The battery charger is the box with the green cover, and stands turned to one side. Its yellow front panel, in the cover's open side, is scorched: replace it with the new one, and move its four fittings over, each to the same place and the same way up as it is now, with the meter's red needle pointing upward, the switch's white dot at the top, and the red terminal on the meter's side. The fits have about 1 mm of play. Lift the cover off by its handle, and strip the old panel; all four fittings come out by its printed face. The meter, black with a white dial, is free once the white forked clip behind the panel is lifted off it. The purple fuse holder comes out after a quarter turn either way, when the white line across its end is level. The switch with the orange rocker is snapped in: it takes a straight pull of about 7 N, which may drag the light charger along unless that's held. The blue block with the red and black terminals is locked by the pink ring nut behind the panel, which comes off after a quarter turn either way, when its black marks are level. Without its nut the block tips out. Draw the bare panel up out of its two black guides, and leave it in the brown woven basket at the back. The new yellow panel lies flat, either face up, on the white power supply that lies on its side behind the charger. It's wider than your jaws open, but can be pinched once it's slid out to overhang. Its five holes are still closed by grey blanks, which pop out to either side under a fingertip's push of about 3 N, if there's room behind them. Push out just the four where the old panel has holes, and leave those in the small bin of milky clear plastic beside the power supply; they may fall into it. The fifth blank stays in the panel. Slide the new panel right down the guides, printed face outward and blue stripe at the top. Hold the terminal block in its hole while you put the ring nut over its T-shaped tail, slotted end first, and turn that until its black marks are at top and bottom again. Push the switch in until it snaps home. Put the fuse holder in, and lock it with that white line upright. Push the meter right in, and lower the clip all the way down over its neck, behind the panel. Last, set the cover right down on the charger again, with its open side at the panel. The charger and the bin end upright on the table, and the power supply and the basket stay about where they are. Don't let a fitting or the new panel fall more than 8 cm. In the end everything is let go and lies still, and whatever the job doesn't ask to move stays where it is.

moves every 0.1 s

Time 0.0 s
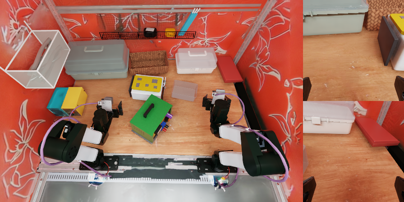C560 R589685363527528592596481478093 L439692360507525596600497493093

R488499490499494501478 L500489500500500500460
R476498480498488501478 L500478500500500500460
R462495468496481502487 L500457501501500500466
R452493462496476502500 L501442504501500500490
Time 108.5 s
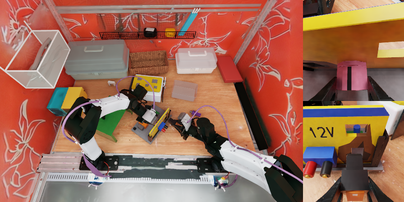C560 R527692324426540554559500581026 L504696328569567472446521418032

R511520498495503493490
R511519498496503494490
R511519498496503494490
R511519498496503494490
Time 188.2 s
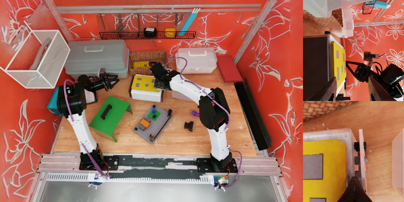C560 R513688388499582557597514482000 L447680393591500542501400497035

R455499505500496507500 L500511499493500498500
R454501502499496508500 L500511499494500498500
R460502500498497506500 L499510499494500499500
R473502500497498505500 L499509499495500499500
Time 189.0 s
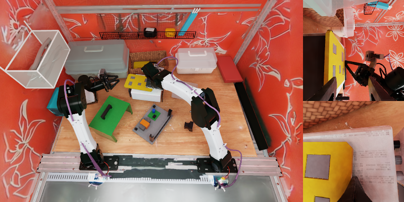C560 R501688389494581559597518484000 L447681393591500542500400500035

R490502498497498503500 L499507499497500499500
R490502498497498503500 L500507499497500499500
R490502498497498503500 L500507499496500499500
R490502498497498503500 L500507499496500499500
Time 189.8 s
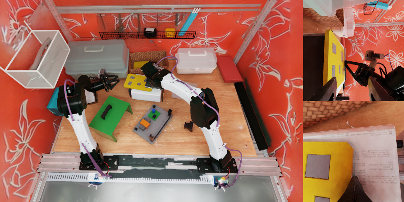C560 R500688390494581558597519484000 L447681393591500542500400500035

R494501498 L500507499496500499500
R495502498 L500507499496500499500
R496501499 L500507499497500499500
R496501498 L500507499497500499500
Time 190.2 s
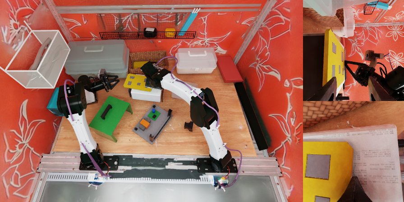C560 R500688390493582557597519484000 L447682393591500542500400500035

R496501499 L499507499497500499500
R496502499 L499506499
R496502498 L500504499
R496501499 L500504499
R496501499 L499504499
R496502498 L499504499
R496501499 L499504499
R496501499 L499504499
R496502498 L499504499
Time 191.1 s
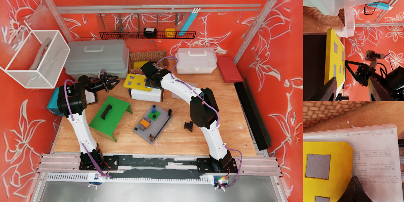C560 R500688390493582557597519484000 L447682393591500542499400502035

R496501499 L500504499
R496501499 L500503500
R496501499
R496501499
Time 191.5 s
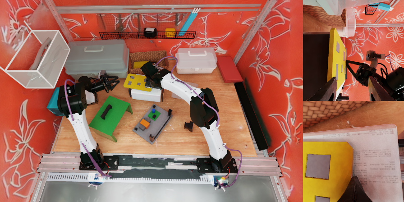C560 R500688390493582557597519484000 L447683393591500542499400503035

R496502498
R496501499
R497501499
R497501499
R498501499
R497501499
R500488499 L507506504501498501500
R502475498 L513513507503497502500
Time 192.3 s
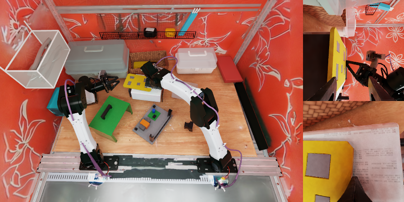C560 R499688389492583556597520485000 L447684393591500542499400503035

R511462500499503503500 L517520509503496502500
R521449504500508505500 L520525510503495501500
R543444510499521511500 L521517513504496501500
R565444514497533516500 L519505517506496501500
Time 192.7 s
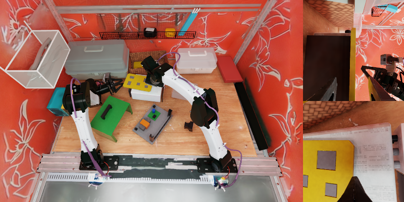C560 R502681388491586551594523477000 L453692394590501543499400506035

R584444513495543520500 L518495519506496502500
R589437509496548523500 L518488520507496502500
R584429501498549524500 L518489519506497502500
R577427494499549525500 L519492517504497501500
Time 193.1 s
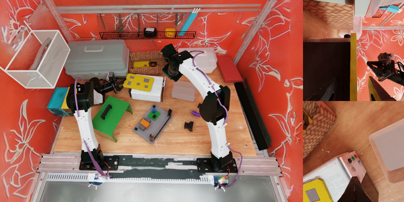C560 R527672392498590543569533436000 L458691397590501544500400503035

R572433486499547524500 L513493514503498501500
R570441481498546522500 L508495512503497501500
R559450479499540518500 L502500505501499500500
R548454481500534515500 L500503500500500500500
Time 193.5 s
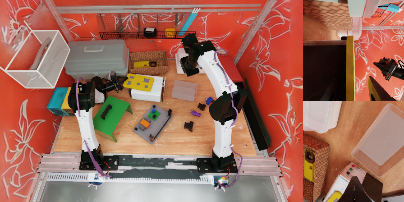C560 R546661389499593538529536411000 L460691398590501544500400502035

R530462486503522510500 L500502500
R518468490504513506500
R511472494506507503500 L502497501
R509472496507505501500 L502497501
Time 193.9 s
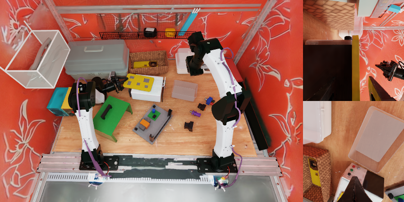C560 R550660387498594534515534407000 L460692398590501544500400503035

R509472498508504501500 L502498501
R510472499508503500500 L501498501
R510472499508502500500 L502497501
R510472500509502500500 L502497501
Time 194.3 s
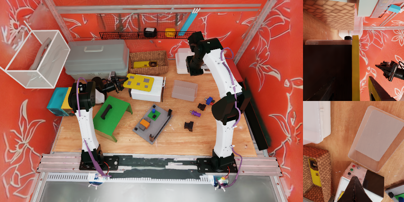C560 R550659387498594534514534407000 L460692398590501544500400503035

R510473500509502500500 L502497501
R510473500509502500500 L501497501
R510473500509502500500 L501497501
R510473500508502500500 L501498501
R510473500509502500500 L501497501
R500500500500500500500 L500500500500500500500
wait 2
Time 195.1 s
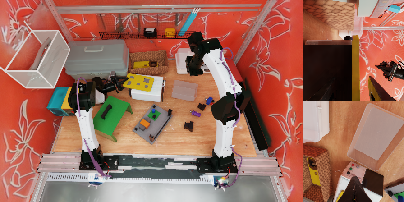C560 R549660386497595532514532406000 L460692398590501544500400503035

R504496501
R504494501
R502497500501500500500
R500499500
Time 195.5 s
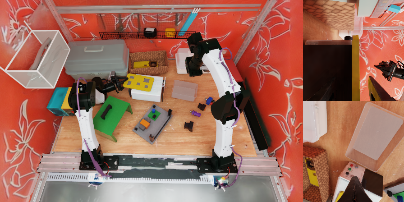C560 R549661386496595531514531406000 L460692398590501544500400503035

hold
R502499500
R502499500
R503499501
R503499501
R503498501
R503499501
R503499501
R503499501
R503499501
R503499501
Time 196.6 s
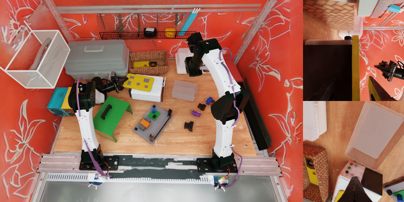C560 R548661386495595531514531406000 L460692398590501544500400503035

R503499501
R503498501
R503496502
R503496502
R503496502
R503496502
R503496502
R503496502
R503496502
R503496502
R503496502
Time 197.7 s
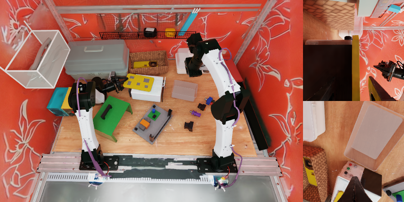C560 R548662386495595530514530406000 L460692398590501544500400503035

R503496502
R503495501
R503494501
R503495501
R503494501
R503494501
R503494501
R503494501
R503494501
R503494501
R511468499510502499500 L500498501501499500500
R520442497517504499500 L501496503502498500500
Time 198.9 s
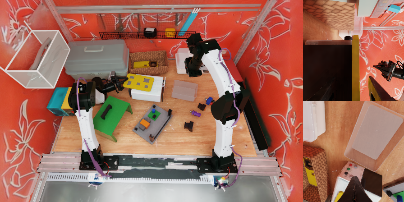C560 R549661386496595531514532406000 L460692398590501544500400503035

R519437495519504499500 L501496503
R516440493517503500500 L500496503
R511474501509502499500 L500497502
R507507510500502497500 L500497502
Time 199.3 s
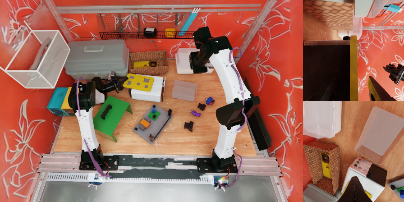C560 R551648384496590543512543411000 L460692398590500544500400502035

R506516512498502497500 L500498501501499500500
R506515511498502497500 L500499500500500500500
R506506509
R507499506
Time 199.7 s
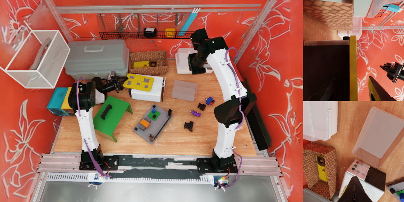C560 R551653385497592539513539409000 L460692398590500544500400502035

R507498506
R507498506
R507498506
R507498506
R507498506
R506498506
R504498505
R501498504
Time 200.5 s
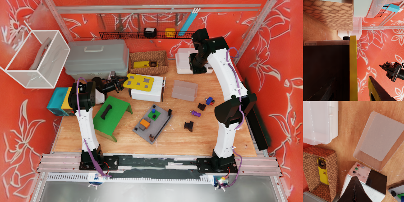C560 R552653386499592540512540409000 L460692398590500544500400502035

R499497503
R499497503
R499497503
R499497503
R499497503
R499497502
R499497502
R499497502
R499497502
R499497501
R499498501
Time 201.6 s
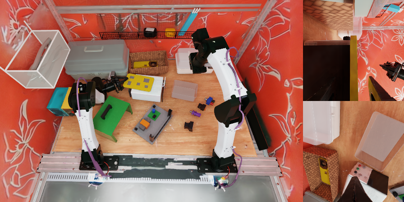C560 R552653386499591541512541409000 L460692398590500544500400502035

hold
hold
L500499500500500500465
L500499500500500500465
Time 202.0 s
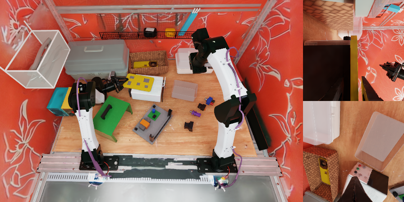C560 R552653387499591541512541409000 L460692398590500544499400502013

L500499501500500500481
L501502500500500500494
L501501500500500500494
L500501500500500500494
L500496499499500500494
L501490497498500500494
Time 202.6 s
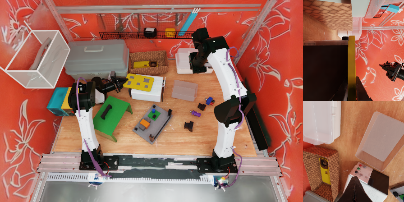C560 R552652387499591541512541410000 L460691398590500544499400502007

L502484497
L502477496
L507465495
L511454493503500501494
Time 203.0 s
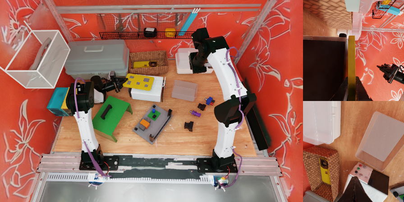C560 R552652387499591541512541410000 L461688397589503545499400508007

L517445492505500501494
L521442492505499501494
L532446495505496501494
L541453498503494502494
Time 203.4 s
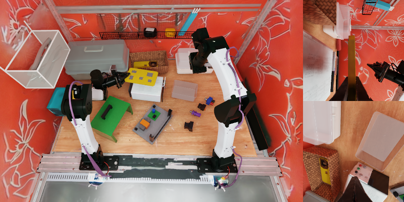C560 R552652387499591541512541410000 L468672394589502545499400506007

L552456505504491502494
L557457510504488502494
L559465510505486501494
L559468509506485501494
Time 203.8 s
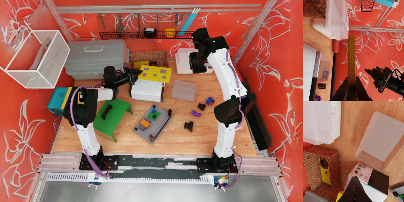C560 R552652387499591541512541410000 L488667393586506550501401510007

L557481502507485501494
L555491496507484501494
L553490490509484500494
L552491484509484499494
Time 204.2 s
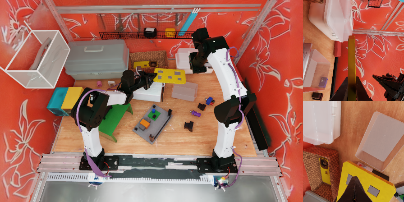C560 R552652387499591541512541410000 L509670388581511558505401512007

L545492482509485499494
L539490482510486498494
L527492489510488497494
L519496494510490496494
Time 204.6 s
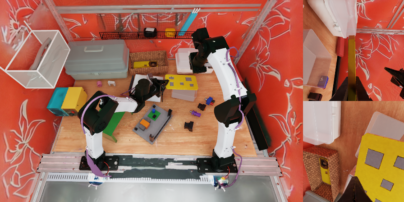C560 R552652387499591541512541410000 L523673379576513564507401512007

L508495502509493496494
L502490505509495495494
L499478507510497494494
L500468507511498492494
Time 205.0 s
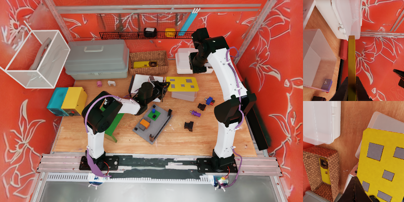C560 R552652387499591541512541410000 L524676379573515567508401513007

L501468505511499492494
L502469505511500492494
L502470504511500492494
L502470504510500493494
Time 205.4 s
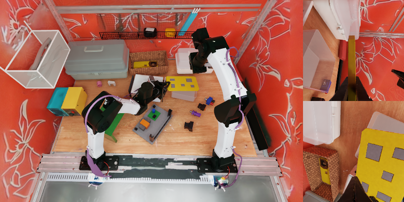C560 R552652387499591541512541409000 L524676379573514567507401512007

L503471503510500493494
L503472504510500493494
L503472504510500493494
L502472504510500493494
L503472504510500493494
L502472504510500493494
L503472504510500493494
L503472504510500493494
L503472503510500493494
L503472504510500493494
L500500500500500500494
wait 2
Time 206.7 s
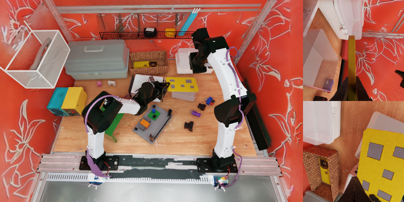C560 R552652387499591541512541409000 L524678379572517567510402515007

L501493501502500498494
L501490502503500497494
L501495501502500499494
L500499500500500500494
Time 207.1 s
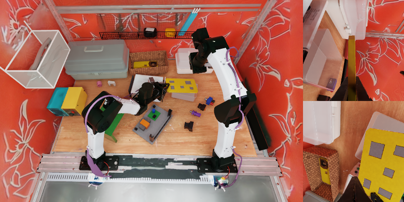C560 R552652387499591541512541409000 L524680379572520567511402517007

hold
L500495501
L501491502503500497494
L501489502504500497494
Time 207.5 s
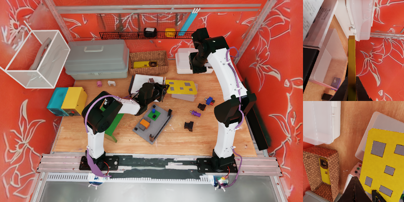C560 R552652387499591541512541409000 L523682378572523566513403519007

L502488502504500496494
L502488502504500496494
L502488502504500496494
L501488502504500497494
L501488502504500497494
L501488502504500497494
L502488502504500496494
L502488502504500497494
L502488502504500497494
L501489502504500497494
L501489502504500497494
L502482503506500495494
L503475504509500493494
L503466505512500491494
L503460505514500489494
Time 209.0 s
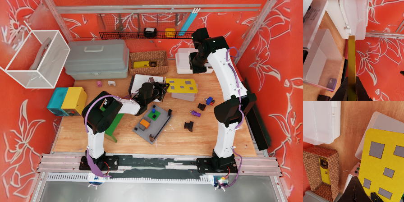C560 R552652387499591541512541409000 L524679379572518567510402515007

L503455505515500488494
L503452504516500487494
L502454503516500488494
L502455503515500488494
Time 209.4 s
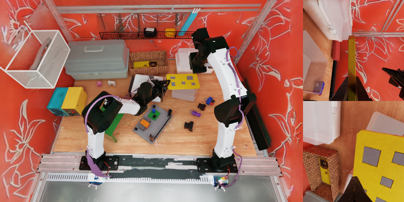C560 R552652387499591541512541409000 L524671379573506568502400506007

L501461502513500490494
L501466502512500492494
L502477502508500495494
L502485503505500497494
